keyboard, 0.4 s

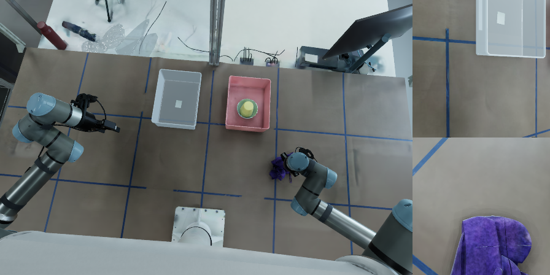R 433 1251 164, 18 98 10, 49 -1 -87, 12. L -416 992 281, 42 91 -4, 90 -42 -9, 87. Camera 1313, 0 97 24, 100 0 0

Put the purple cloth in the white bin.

R> a1 r3 x12
